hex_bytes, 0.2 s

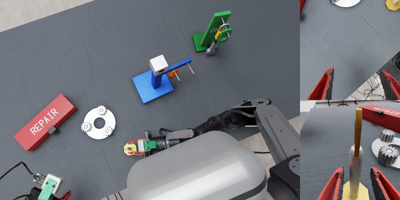R -77 840 1, -96 27 -11, -11 -1 99, 28. L -282 715 -128, 15 93 34, 92 -1 -39, 53. Camera 919, 0 97 22, 100 0 0

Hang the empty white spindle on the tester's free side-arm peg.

8077FB7F880A7F67F6FFF800800800800800800755
